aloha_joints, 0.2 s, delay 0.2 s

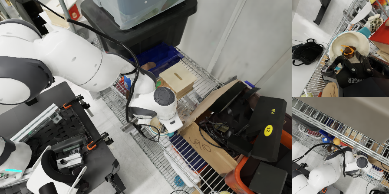R joints -9 50 -11 -100 30 155 10, 641 -228 31, 16 3 -99, 78 61 15, 50. Camera 367 -444 855, 30 42 -86, 81 -58 0
[-0.163, 0.868, -0.187, -1.744, 0.532, 2.700, 0.174, 0.57]

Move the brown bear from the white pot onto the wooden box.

[-0.176, 0.888, -0.166, -1.742, 0.549, 2.728, 0.138, 0.46]
